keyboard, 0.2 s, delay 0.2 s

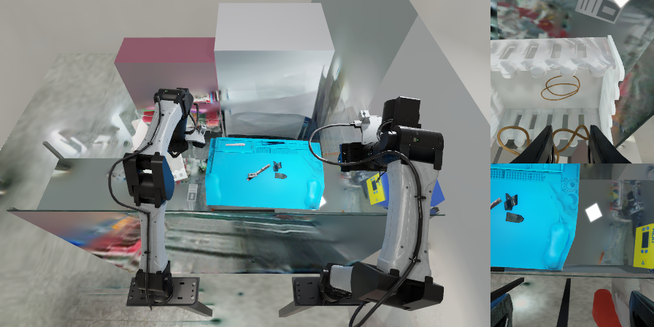R 288 580 380, -2 89 46, 100 1 3, 80. L -251 764 534, -27 96 -5, 29 4 -96, 25. Camera 886, 0 84 54, 100 0 0

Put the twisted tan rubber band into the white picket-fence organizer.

R> x1 L> a6 r1 w1 x4
